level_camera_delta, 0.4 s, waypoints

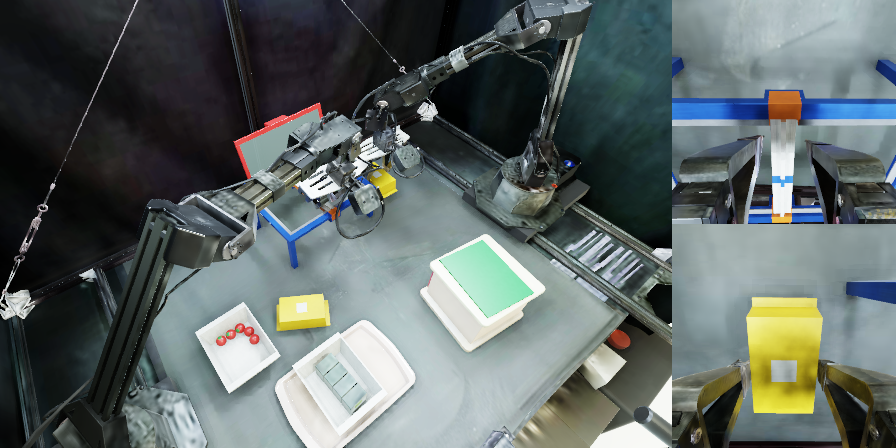R 102 629 702, 2 100 -1, -82 2 -58, 54. L -26 566 558, -19 97 16, -74 -3 -67, 33. Camera 681, 0 76 65, 100 0 0

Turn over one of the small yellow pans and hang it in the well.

R517429487503529542459 L518465450520478461493
